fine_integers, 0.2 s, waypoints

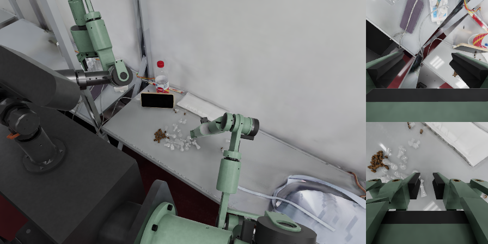R 475 -21 62, 30 43 -85, 74 -67 -7, 24. L 407 459 240, 0 0 -100, 66 -75 0, 75. Camera -109 -328 953, 52 35 -78, 56 -83 0
47527,-2120,6182,-25538,-10976,-6660,2359,40675,45932,24005,-29349,-11170,37,7540

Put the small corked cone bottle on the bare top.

46789,3843,6332,-27186,-9314,-6256,2431,40674,45940,23998,-29351,-11177,7,7540
